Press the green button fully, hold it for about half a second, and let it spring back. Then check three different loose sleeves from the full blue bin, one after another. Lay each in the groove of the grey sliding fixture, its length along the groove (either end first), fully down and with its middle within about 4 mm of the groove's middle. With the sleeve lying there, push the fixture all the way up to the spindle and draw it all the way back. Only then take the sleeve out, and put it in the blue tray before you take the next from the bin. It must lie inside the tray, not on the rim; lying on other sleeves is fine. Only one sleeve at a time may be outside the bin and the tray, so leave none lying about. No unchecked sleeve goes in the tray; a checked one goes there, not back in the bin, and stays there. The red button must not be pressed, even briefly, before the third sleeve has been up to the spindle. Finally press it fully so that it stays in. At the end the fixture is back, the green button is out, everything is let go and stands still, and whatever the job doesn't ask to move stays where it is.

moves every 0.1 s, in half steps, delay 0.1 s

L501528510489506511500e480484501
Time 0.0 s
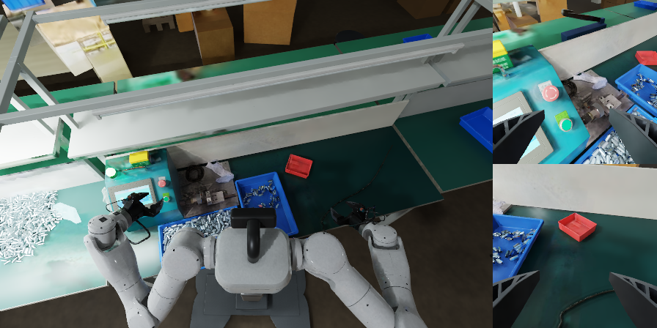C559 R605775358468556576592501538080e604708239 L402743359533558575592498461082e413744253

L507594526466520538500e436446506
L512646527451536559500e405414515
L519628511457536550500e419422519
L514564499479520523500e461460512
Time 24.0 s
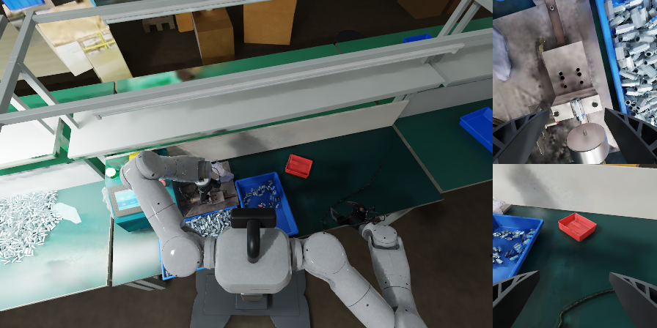C559 R605775358468556576592501538080e604708239 L446802386499600501518501402071e415673349

L506504494498484498500
L504502498
hold
hold
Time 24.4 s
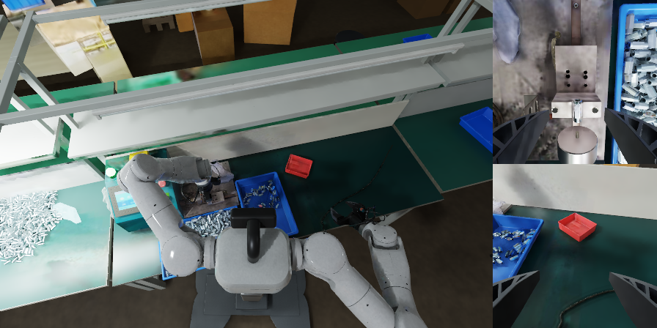C559 R605775358468556576592501538080e604708239 L447803386500600500525500403071e413676348

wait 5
L498512500
L498524500
L498532500
L500520500
L500508500500500500479
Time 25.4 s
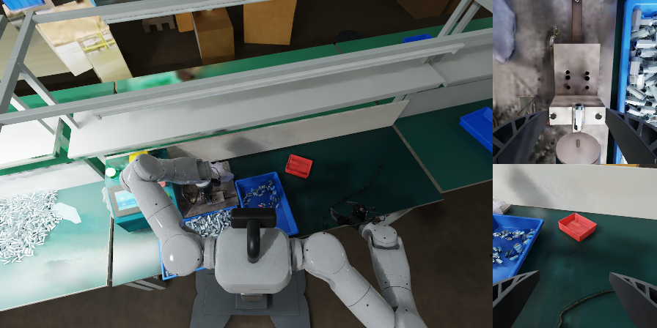C559 R605775358468556576592501538080e604708239 L446807386500600500525500403071e413678349

L502502502500500500479
L500502500500500500486
L498502500500500500492
L488502497502500498492
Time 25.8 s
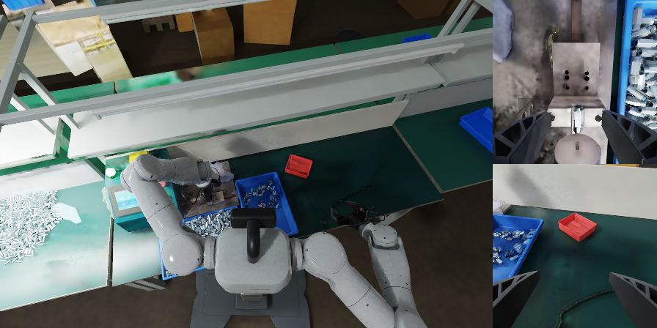C559 R605775358468556576592501538080e604708239 L446807386499600499525500403059e413679349

L476502495502500498492
L466500492
L462500492e492490492
L470502494e496492496
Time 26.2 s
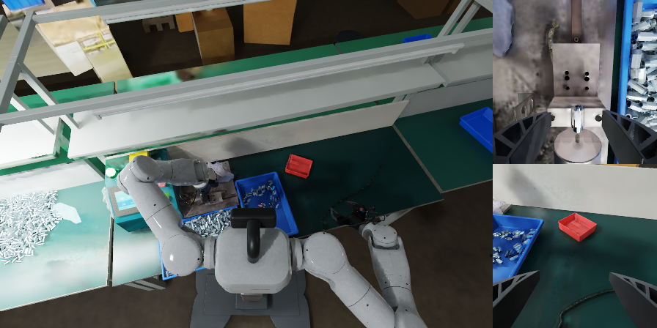C559 R605775358468556576592501538080e604708239 L443807385501600500525500403059e411678348

L478502497
L484502497
L484502497
L484502497
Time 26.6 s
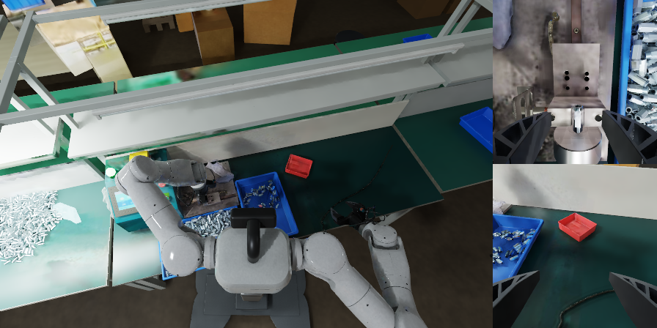C559 R605775358468556576592501538080e604708239 L441807384501600500525500403059e411677347

L484502497
L486502497
L486502497
L500502502
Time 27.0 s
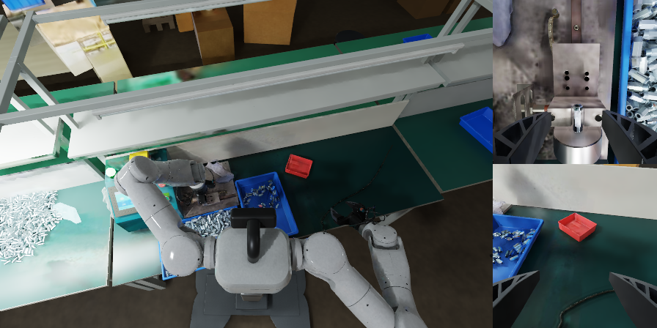C559 R605775358468556576592501538080e604708239 L440807384501600500525500403059e411677347

L512502505
L522502507
L526502507
L528502508
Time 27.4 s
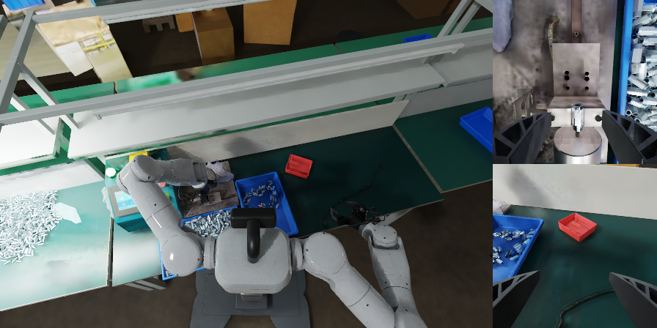C559 R605775358468556576592501538080e604708239 L444807385501600500525500403059e412678348

L518502505
L510502505
L506500502
L506500502
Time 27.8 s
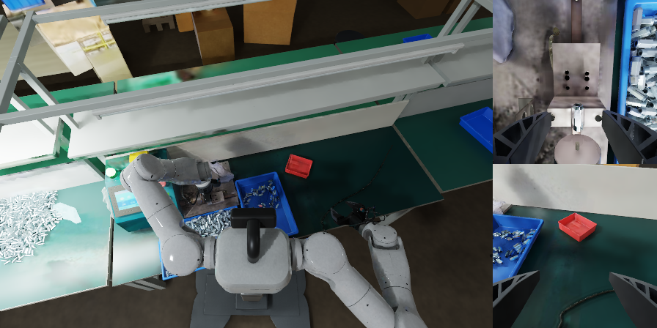C559 R605775358468556576592501538080e604708239 L446807386500600500525500403059e414678350

L508500502
L508500504
L510500505
L510500505
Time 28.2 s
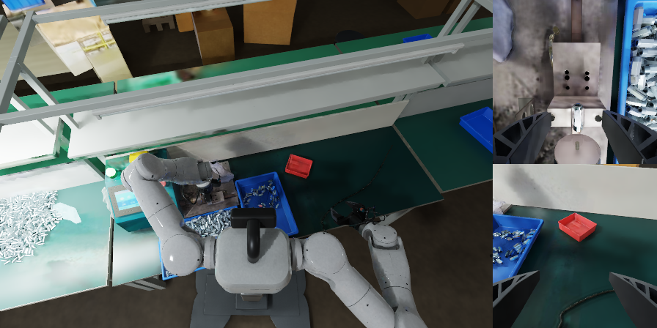C559 R605775358468556576592501538080e604708239 L446807386499600500526500403059e414678350

L512500505
L506500502500502498514
L502500502500502498511
L498488500500500500508
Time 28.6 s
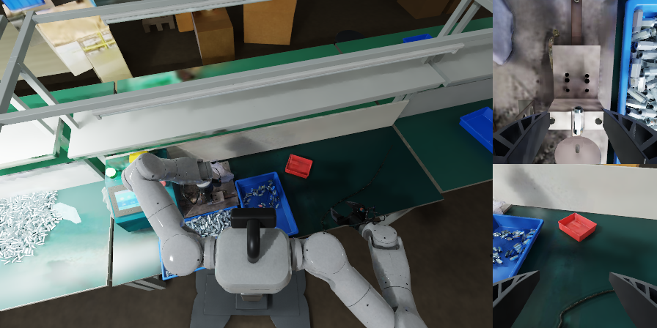C559 R605775358468556576592501538080e604708239 L447807386500600500525500403068e415678350

L496476500
L496472500
L496482500502546500471
L496492500502590500471
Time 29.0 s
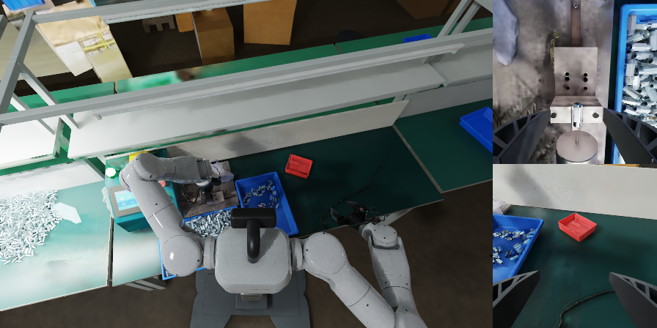C559 R605775358468556576592501538080e604708239 L448804386501600500512500401059e416675349

L492496498500606502481
L492498500500606504500
L492498502502604504500
L492496502502606502500
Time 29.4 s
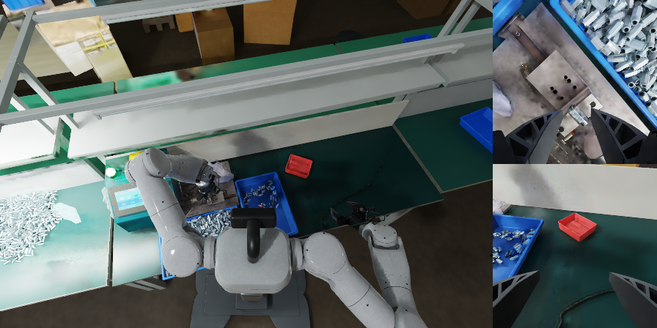C559 R605775358468556576592501538080e604708239 L448804386501600500439501421041e422670351

L492496502500606502500
L492498502500604504500
L494504504502560502500
L494510502502514502500
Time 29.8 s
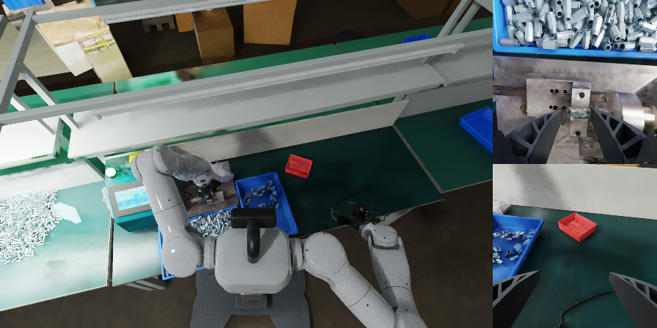C559 R605775358468556576592501538080e604708239 L448804386500600500403500475041e427668352

L496514500
L496516496
L498510498498500500460
L498504498498500500460
